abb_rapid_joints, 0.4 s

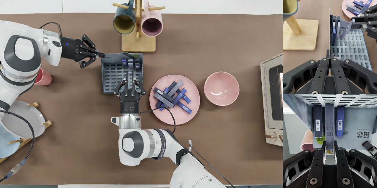R joints 40 30 9 -112 -124 114 -35, 608 43 110, 100 -1 -7, 0 100 -2, 18. L joints -1 29 -12 -91 -52 116 108, 683 157 132, 1 -77 -63, -100 -1 0, 3. Camera 439 -1 854, 12 0 -99, -1 -100 0
T_ROB_R: MoveAbsJ [40.3,30.0,8.5,-111.9,-124.0,114.2,-34.7], vmax, fine, tool0;
T_ROB_R: g_MoveTo 17.7;
T_ROB_L: MoveAbsJ [-1.1,29.4,-12.1,-91.0,-51.9,116.5,107.8], vmax, fine, tool0;
T_ROB_L: g_MoveTo 3.2;

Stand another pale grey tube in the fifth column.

T_ROB_R: MoveAbsJ [39.2,29.8,8.3,-111.9,-125.2,116.9,-33.6], vmax, fine, tool0;
T_ROB_R: g_MoveTo 0.3;
T_ROB_L: MoveAbsJ [-1.2,29.8,-11.9,-90.7,-51.1,116.0,107.5], vmax, fine, tool0;
T_ROB_L: g_MoveTo 0.1;
